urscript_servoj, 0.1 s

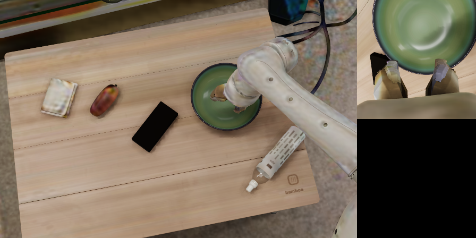R joints -32 54 60 68 -35 72 -119, 567 -236 117, 8 25 -97, -63 -74 -24, 56. Camera 243 -26 1250, 26 -7 -96, -24 -97 0
servoj([-0.5642, 0.9356, 1.0468, 1.1878, -0.6061, 1.2613, -2.0778])
rq_move(133)

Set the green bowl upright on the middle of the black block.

servoj([-0.6104, 0.9618, 1.0386, 1.1271, -0.5708, 1.2797, -2.2128])
rq_move(135)
